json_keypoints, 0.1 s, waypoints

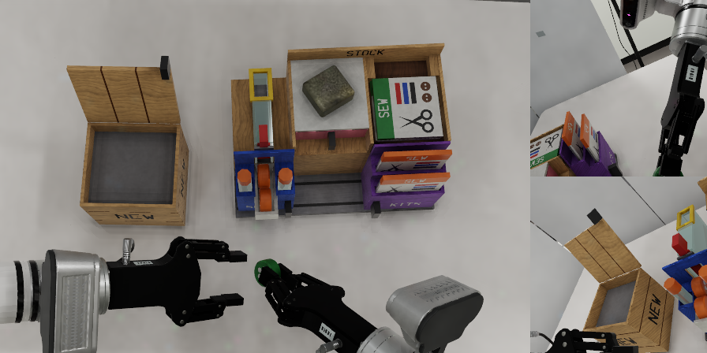R 273 3 144, 55 68 -47, 29 -69 -66, 14. L 268 52 156, 15 -89 -43, -91 4 -41, 41. Camera 165 10 905, 28 1 -96, 5 -100 0
{"right": {"points": [206.9, -79.0, 200.6, 268.3, 14.9, 154.9, 278.3, -8.7, 132.5]}, "left": {"points": [249.4, 158.6, 208.0, 240.1, 53.3, 143.6, 295.8, 50.8, 168.7]}}

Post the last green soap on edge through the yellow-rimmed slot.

{"right": {"points": [231.1, -67.9, 225.3, 295.0, 14.5, 165.0, 300.3, -0.7, 153.2]}, "left": {"points": [243.5, 151.4, 219.9, 226.3, 49.5, 151.4, 285.4, 45.9, 170.2]}}
